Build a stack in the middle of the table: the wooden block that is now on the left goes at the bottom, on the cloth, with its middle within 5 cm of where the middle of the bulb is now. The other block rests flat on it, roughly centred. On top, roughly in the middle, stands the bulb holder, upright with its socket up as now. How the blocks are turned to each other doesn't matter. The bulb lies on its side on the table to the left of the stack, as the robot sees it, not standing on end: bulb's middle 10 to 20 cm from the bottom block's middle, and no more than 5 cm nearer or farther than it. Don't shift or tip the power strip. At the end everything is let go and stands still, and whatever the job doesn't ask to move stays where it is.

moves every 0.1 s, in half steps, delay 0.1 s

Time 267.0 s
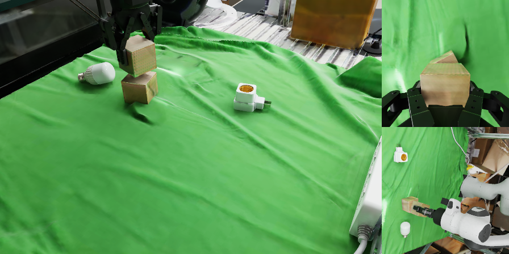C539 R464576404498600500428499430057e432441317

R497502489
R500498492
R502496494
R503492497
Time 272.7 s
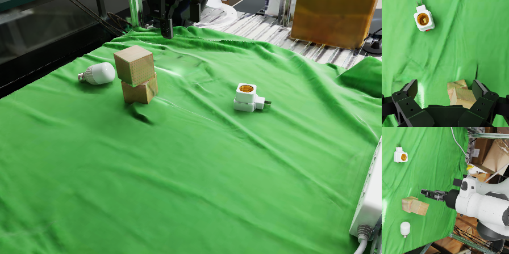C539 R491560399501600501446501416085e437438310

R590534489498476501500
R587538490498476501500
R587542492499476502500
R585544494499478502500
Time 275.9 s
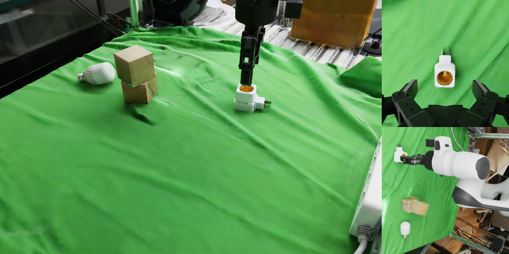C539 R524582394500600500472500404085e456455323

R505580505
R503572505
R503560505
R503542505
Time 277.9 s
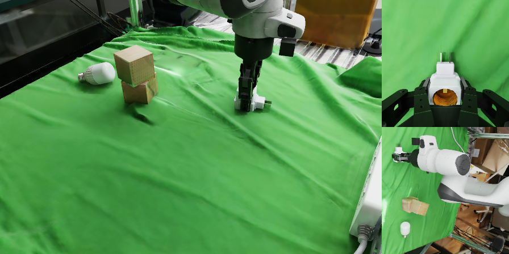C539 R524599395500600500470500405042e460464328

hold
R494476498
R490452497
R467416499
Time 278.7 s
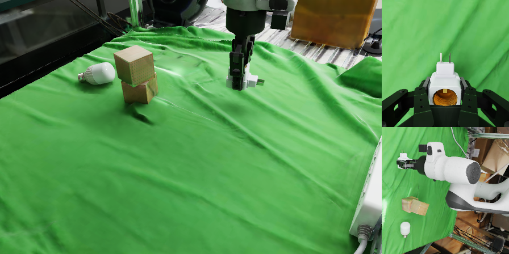C539 R518585399499600501469501405042e455456325

R380390478
R376402477
R376410477
R386426478
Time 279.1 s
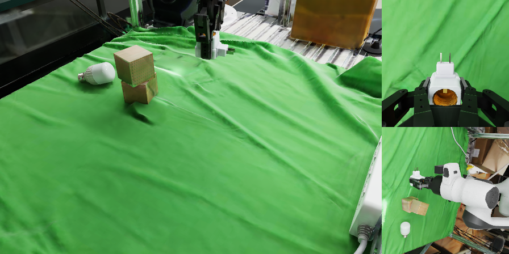C539 R501569402499600501469500405042e444446318

R396438478
R409448478
R413458479
R412466481
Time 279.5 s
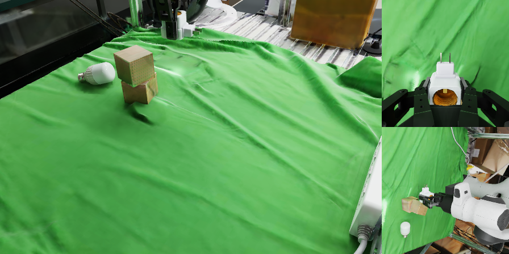C539 R485560404499600500469500405042e437439312

R412470481
R414486481
R423500479
R438510477
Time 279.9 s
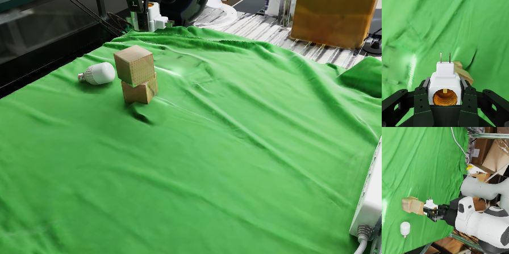C539 R471557405498600500469499405042e432437309

R452514479
R470510480
R484512481
R494514482
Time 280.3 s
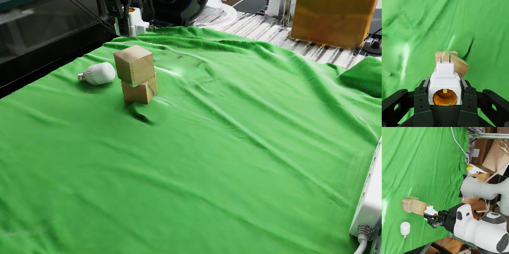C539 R463560405498600498469498405042e430437309

R498516483
R500518485
R499520487
R499522489
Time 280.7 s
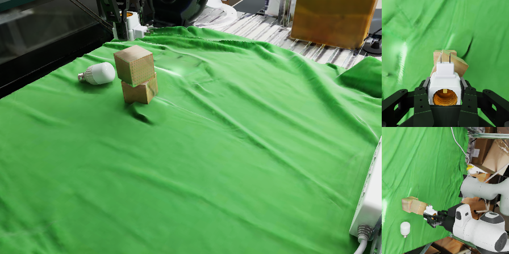C539 R462562404498600499469498405042e430437309

R498526491
R500522494
R500518494
R502512492
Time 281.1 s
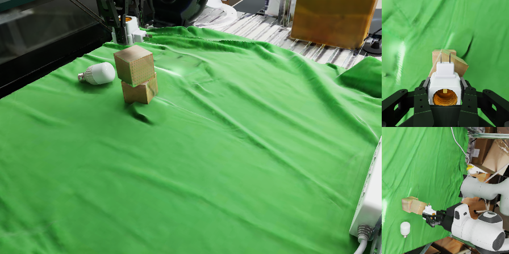C539 R462564404498600499469498405042e430437310

R504508493
R504506493
R504506493
R502506492
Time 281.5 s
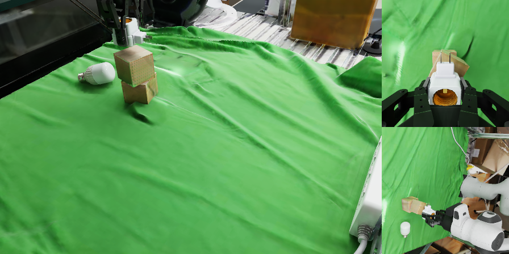C539 R462564404499600499469499405042e430437310

R500504494
R499502496
hold
hold
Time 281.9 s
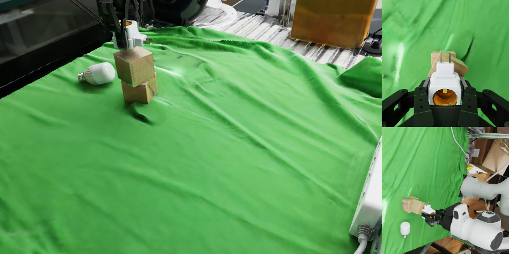C539 R462565403500600499470499405042e430437310

R502496501
R502496499
R502496499
R502496499
R502496499
R502496499
R501496498
R500496500
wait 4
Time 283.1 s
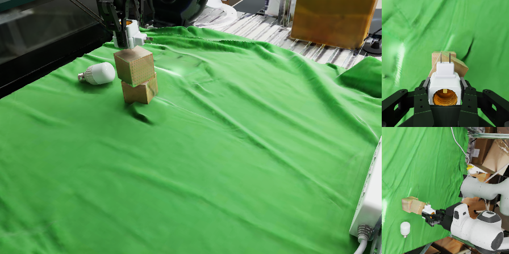C539 R462565403500600499470499405042e430437310

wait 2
R500508500
R501516502
R503524503
R503530505
R504532507
R504532509
R504530509
R504526509
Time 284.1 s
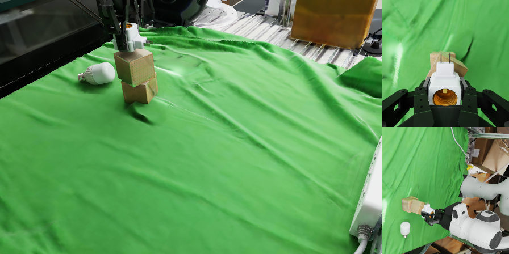C539 R462567402500600499470499405042e431437311

R504522509502500501540
R504520509502500501540
R504518509502500501540
R504518507500500500535
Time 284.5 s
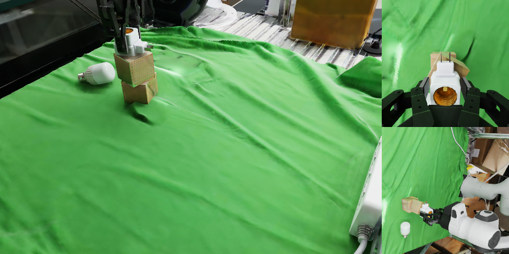C539 R462568403500600499470499405056e431438311

R503514505500500500523
R503508505500500500510
R503502505
R503496505
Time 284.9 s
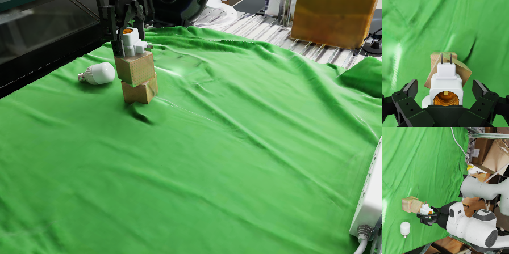C539 R462570403500600499470499405085e431439313

R503494505
R501496504
hold
hold
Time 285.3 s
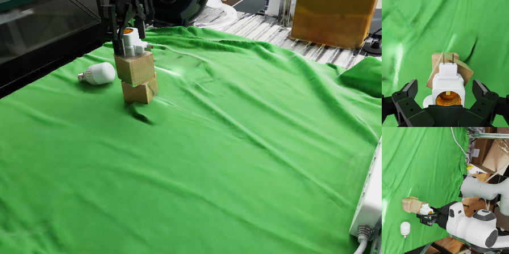C539 R462570404500600500469500405085e431439313

hold
R498470493
R497442489
R492400483
R488366476
R481366464
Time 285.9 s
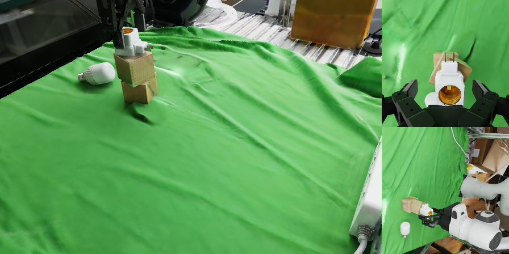C539 R463564404500600499469499405085e430437310

R473378453
R475422456
R477462463
R482492468
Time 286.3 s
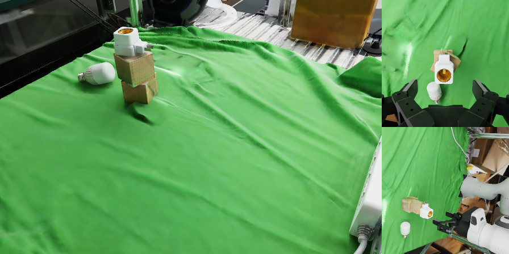C539 R462547402501600500470500405085e427433300

R484506473
R485506477
R486502482
R488498484
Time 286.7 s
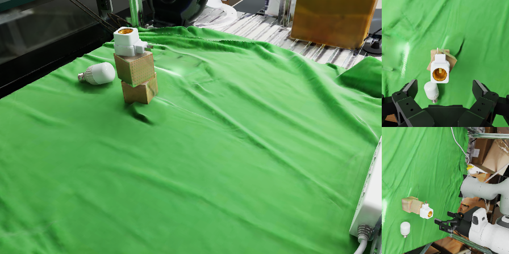C539 R461547400500600499470499405085e426432298

R490494489
R494490492
R499492498
R500496500
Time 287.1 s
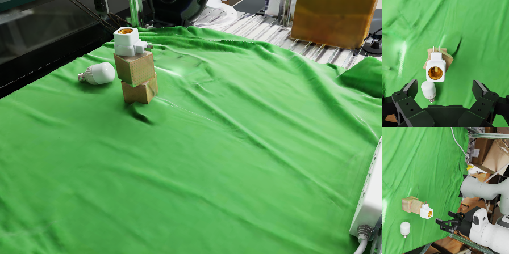C539 R459547398500600499470499405085e426432297

hold
R501504502
R501504504
R501504504
R501504504
R501504504
R501504502
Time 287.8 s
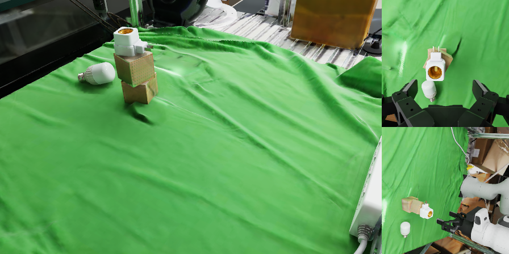C539 R459546398500600499470500405085e425431296

R501504502
R501504502
R501504502
R501504502
R501504504
R499502504
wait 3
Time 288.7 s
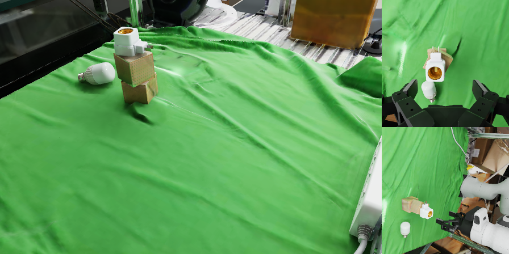C539 R459547398500600499470499405085e425431296

R501498502
hold
hold
hold
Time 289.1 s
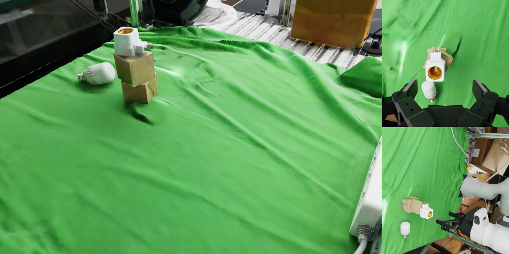C539 R459547398500600499469499405085e425431296

hold
hold
hold
hold
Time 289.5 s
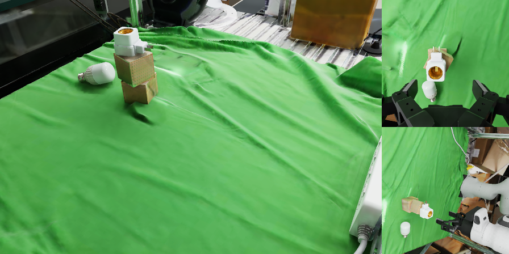C539 R459547398500600500469500405085e425431296

hold
hold
hold
hold
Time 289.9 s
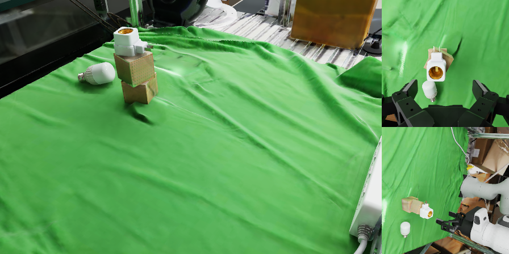C539 R459547398500600500469500405085e425431296

done
